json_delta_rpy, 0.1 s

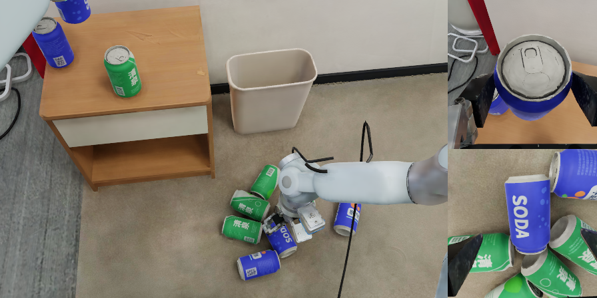R 426 -231 124, 0 0 -100, -22 97 0, 94. L 840 200 666, 72 16 -67, 22 -98 -1, 66. Camera 86 1 1193, 50 -9 -86, -17 -98 0

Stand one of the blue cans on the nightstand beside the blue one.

{"right": {"position": {"x": -0.6, "y": 0.5, "z": -10.5}, "rotation": {"roll": 0.0, "pitch": 0.1, "yaw": 0.1}, "grip": 0.86}, "left": {"position": {"x": 0.2, "y": 0.6, "z": -15.7}, "grip": 0.24}}
